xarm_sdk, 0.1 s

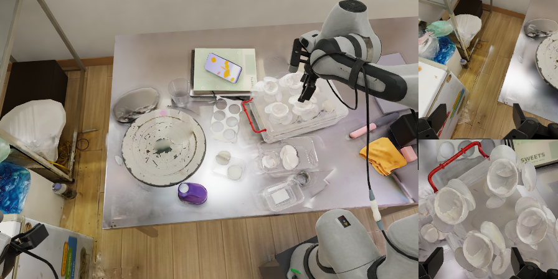R 526 -512 205, -4 13 -99, 79 -61 -11, 89. L 349 374 415, 49 -1 -87, 2 -100 2, 90. Camera 122 17 1100, 37 -16 -92, -39 -92 0
right.set_servo_cartesian([526.1, -512.2, 204.9, -173.8, -4.4, 51.7])
right.set_gripper_position(840)
left.set_servo_cartesian([349.5, 373.8, 415.1, 178.8, -29.6, 1.7])
left.set_gripper_position(850)

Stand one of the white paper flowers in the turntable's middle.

right.set_servo_cartesian([523.3, -519.0, 215.3, -177.9, -2.4, 54.5])
right.set_gripper_position(834)
